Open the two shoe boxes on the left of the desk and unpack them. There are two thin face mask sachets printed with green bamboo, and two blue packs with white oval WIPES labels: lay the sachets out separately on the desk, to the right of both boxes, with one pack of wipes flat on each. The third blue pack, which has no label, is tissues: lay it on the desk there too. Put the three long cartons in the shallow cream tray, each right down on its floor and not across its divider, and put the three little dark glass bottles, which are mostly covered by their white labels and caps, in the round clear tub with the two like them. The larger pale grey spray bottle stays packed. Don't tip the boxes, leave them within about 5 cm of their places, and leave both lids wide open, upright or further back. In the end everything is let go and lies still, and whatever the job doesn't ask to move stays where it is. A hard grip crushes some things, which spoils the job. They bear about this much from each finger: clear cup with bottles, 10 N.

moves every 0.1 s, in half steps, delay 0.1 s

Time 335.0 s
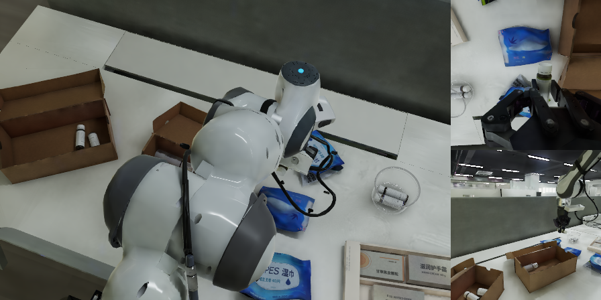C560 R541773400503600501412503547024e489647311

R582510518500500508490
R582512518500498508490
R584514519500496508490
R584516519501496506490
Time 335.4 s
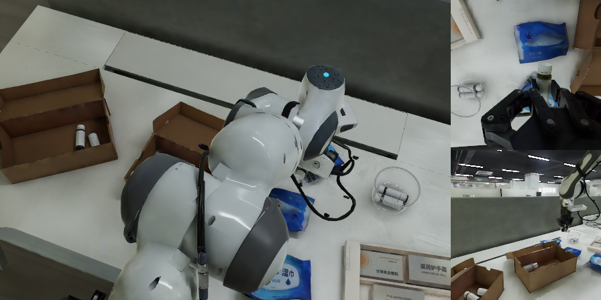C560 R552774398503600500413503549024e494650312

R584520519501494506490
R582522520503494507490
R582524520503494507490
R584524519502494509490
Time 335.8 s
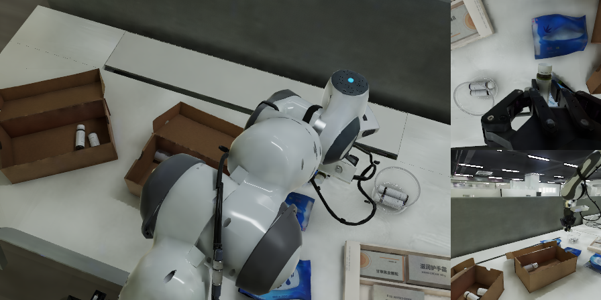C560 R564777396503600500413503549024e499654313

R584524519502494509490
R586524519503494507490e542562532
R586526519503494507490e542564532
R584526519501494506490
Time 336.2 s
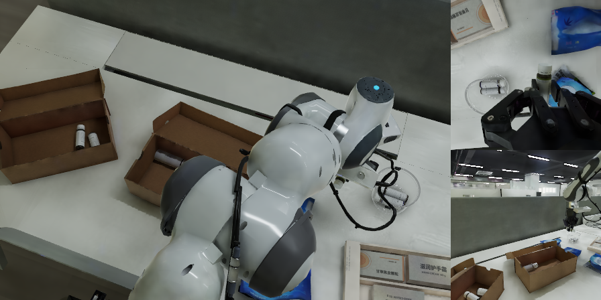C560 R575779394503600500413502550024e504659314

R583526521501494506490
R583526521503494507490
R585528521503494505490
R586528519503494505490
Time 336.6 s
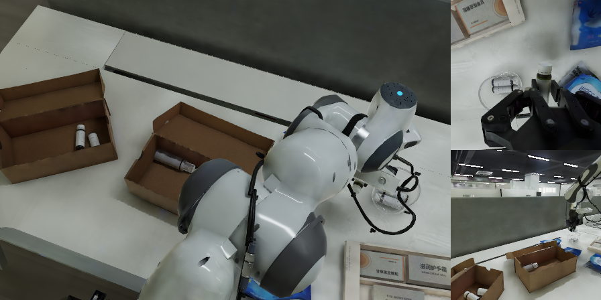C560 R587782392502600499413503550024e509665316

R586528519503494505490
R586528519503492507490
R582526520505492507490
R573524523505492505490
